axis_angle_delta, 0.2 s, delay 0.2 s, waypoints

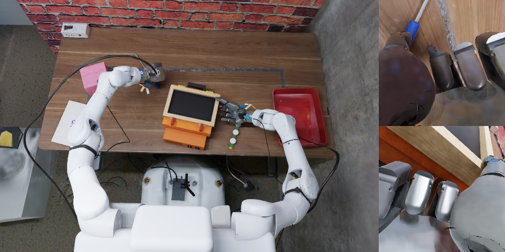R 558 -157 92, 37 93 0, 4 -2 100, 65, tips -27 -119 250, -26 -198 252, -3 -137 150, 18 -140 143, 34 -152 127. L 702 155 53, 37 26 -89, 58 -81 1, 32, tips -46 145 238, -45 184 237, -19 146 142, 0 150 132, 19 159 122. Camera 29 -29 1306, 32 0 -95, 3 -100 1

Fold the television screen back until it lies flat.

right position: -0.2 0.0 0.0; rotation: -0.77 0.63 -0.10 0.5; gripper: 8.5; thumb: -0.3 0.8 0.0; index: -0.4 -0.9 -0.1
left position: -2.0 -0.1 2.0; rotation: 0.59 0.81 -0.02 0.2; gripper: 4.0; thumb: -0.1 -0.3 0.1; index: -0.1 0.3 0.1
